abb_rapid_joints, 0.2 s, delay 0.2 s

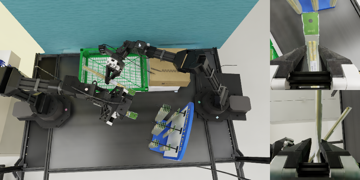R joints -22 40 -26 83 85 -12, 74 119 232, -85 51 -13, 10 -8 -99, 11. L joints -8 -7 13 -8 53 24, -82 38 262, -20 -50 -84, -88 47 -7, 21. Camera -251 1 1032, 33 -1 -95, -4 -100 0
T_ROB_R: MoveAbsJ [-22.0,39.7,-26.4,83.4,85.1,-11.6], vmax, fine, tool0;
T_ROB_R: g_MoveTo 11.3;
T_ROB_L: MoveAbsJ [-8.3,-7.5,12.8,-8.1,52.8,24.0], vmax, fine, tool0;
T_ROB_L: g_MoveTo 21.1;

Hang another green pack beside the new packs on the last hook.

T_ROB_R: g_MoveTo 0.0;
T_ROB_L: MoveAbsJ [-14.1,-11.9,25.2,-11.7,24.8,20.3], vmax, fine, tool0;
T_ROB_L: g_MoveTo 0.0;
